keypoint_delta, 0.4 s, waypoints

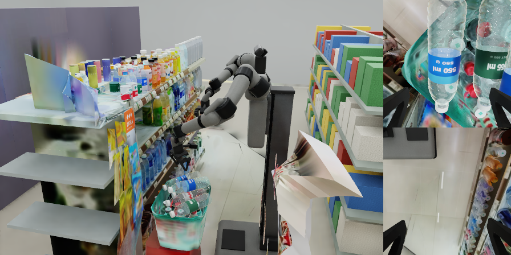R 89 697 2037, 3 100 -1, -99 3 14, 89. L -55 830 1660, 15 99 7, 51 -2 -86, 89. Camera 779, 0 34 94, 100 0 0

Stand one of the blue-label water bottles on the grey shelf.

R502501501496501500505500499 L489509500495501502509500500
